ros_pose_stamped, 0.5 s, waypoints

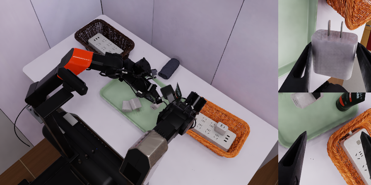R 300 -237 220, 48 53 -70, 85 -46 24, 62. L 328 -142 129, 22 -72 -66, 10 -65 75, 49. Camera -163 -492 1115, 40 37 -84, 68 -74 0
right_pose: {position: {x: 0.3002, y: -0.2374, z: 0.2202}, orientation: {x: -0.768, y: -0.509, z: -0.377, w: 0.093}}
right_gripper: {position: 0.0622}
left_pose: {position: {x: 0.3277, y: -0.1423, z: 0.1291}, orientation: {x: 0.905, y: 0.094, z: 0.081, w: 0.407}}
left_gripper: {position: 0.0491}

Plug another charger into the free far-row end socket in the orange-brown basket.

right_pose: {position: {x: 0.2834, y: -0.2341, z: 0.2189}, orientation: {x: -0.666, y: -0.654, z: -0.352, w: 0.072}}
right_gripper: {position: 0.0629}
left_pose: {position: {x: 0.3071, y: -0.1676, z: 0.1488}, orientation: {x: 0.824, y: 0.313, z: -0.067, w: 0.468}}
left_gripper: {position: 0.0066}
